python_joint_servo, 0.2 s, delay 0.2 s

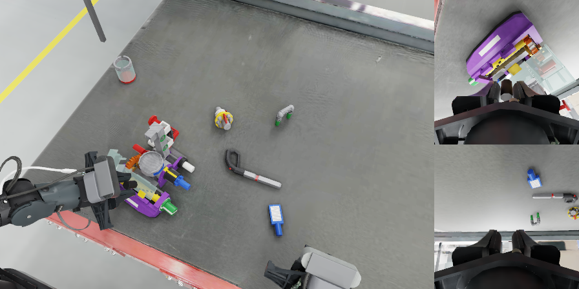R joints -20 53 -36 34 29 -41, 284 -329 174, 81 -3 -58, 4 100 1, 14. L joints -27 78 -42 -4 14 33, 309 91 102, 59 -38 -71, 76 56 33, 18. Camera 131 -195 760, 46 17 -87, 35 -94 0
right.servo_j([-0.341, 0.934, -0.623, 0.585, 0.501, -0.716])
right.gripper.move(0.014)
left.servo_j([-0.465, 1.369, -0.734, -0.067, 0.241, 0.573])
left.gripper.move(0.018)

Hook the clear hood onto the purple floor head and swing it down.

right.servo_j([-0.343, 0.931, -0.626, 0.576, 0.505, -0.719])
right.gripper.move(0.015)
left.servo_j([-0.459, 1.444, -0.754, -0.049, 0.228, 0.605])
left.gripper.move(0.000)
